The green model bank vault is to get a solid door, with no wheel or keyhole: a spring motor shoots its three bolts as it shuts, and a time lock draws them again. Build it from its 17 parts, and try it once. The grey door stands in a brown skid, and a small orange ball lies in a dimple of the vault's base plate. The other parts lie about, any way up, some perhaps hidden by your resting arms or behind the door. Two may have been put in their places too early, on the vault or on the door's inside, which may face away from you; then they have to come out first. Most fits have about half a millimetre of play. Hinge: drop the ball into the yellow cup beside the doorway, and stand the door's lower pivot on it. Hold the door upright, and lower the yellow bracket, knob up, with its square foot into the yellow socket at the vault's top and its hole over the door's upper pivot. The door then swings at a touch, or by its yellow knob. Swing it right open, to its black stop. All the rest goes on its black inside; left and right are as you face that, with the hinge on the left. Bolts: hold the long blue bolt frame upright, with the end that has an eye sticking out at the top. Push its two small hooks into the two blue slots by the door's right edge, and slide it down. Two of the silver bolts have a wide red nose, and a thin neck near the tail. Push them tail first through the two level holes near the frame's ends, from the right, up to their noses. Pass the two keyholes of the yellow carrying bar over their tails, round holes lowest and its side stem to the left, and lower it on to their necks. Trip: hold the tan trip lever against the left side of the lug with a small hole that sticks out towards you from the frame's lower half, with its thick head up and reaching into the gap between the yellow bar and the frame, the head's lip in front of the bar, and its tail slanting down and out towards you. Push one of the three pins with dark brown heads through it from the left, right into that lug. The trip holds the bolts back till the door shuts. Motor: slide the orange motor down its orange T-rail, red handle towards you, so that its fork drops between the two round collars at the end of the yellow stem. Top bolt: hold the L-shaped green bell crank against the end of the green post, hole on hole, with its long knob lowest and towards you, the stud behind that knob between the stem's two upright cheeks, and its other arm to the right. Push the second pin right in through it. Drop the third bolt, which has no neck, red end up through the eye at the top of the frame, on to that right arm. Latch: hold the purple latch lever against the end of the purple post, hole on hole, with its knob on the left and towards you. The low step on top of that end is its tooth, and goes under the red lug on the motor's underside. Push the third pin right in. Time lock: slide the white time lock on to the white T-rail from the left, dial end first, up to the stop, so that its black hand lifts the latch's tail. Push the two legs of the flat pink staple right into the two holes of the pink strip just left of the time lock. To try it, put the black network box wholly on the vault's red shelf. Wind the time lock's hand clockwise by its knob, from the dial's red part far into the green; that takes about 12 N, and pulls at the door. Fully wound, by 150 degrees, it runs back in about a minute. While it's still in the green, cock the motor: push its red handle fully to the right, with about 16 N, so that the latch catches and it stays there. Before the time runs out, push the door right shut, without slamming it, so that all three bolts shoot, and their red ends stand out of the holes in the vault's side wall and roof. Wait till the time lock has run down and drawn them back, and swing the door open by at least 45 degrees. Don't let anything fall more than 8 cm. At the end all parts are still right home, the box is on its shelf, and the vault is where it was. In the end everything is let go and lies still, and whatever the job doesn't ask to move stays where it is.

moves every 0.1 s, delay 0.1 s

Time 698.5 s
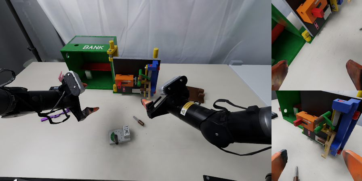C544 R518584332449539577583496556098 L457592338546562564549542424099

R498532479486496491500 L487514509501502519500
R498529481487496492500 L488511508501501517500
R498532479486496491500 L487511507501502518500
R497536477485496490500 L486511507500502519500
